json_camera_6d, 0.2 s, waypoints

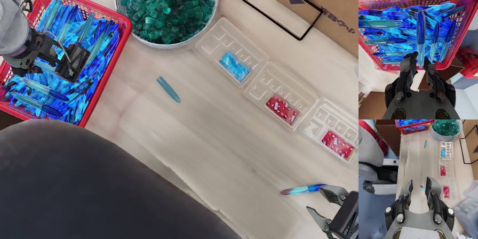R 237 141 726, -66 -38 65, 60 -79 15, 33. L -289 -115 877, 3 18 98, -42 89 -15, 13. Camera 972, 0 -17 -98
{"right": {"position": [0.237, 0.141, 0.726], "rotation": [-0.456, -0.484, -0.747, 0.595, -0.790, 0.148], "gripper": 0.033}, "left": {"position": [-0.289, -0.115, 0.877], "rotation": [0.906, 0.411, -0.100, -0.422, 0.894, -0.153], "gripper": 0.013}}

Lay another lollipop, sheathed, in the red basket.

{"right": {"position": [0.238, 0.141, 0.725], "rotation": [-0.455, -0.485, -0.747, 0.596, -0.789, 0.149], "gripper": 0.034}, "left": {"position": [-0.306, -0.111, 0.910], "rotation": [0.909, 0.411, -0.072, -0.417, 0.894, -0.161], "gripper": 0.000}}
